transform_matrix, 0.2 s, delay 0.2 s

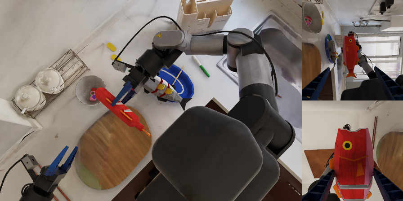R 343 3 392, -9 99 -7, 0 -7 -100, 77. L 336 221 405, 25 -97 0, 0 0 100, 96. Camera 141 30 1240, 15 -15 -98, -70 -71 0
right matrix: 0.996 0.001 -0.086 0.343 0.085 -0.072 0.994 0.003 -0.005 -0.997 -0.072 0.392; gripper: 0.077
left matrix: 0.968 -0.003 0.252 0.336 0.252 -0.001 -0.968 0.221 0.003 1.000 -0.001 0.405; gripper: 0.096

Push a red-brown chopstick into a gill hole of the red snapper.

right matrix: 0.948 0.133 -0.288 0.290 0.317 -0.405 0.857 0.009 -0.002 -0.904 -0.427 0.404; gripper: 0.037
left gripper: 0.097
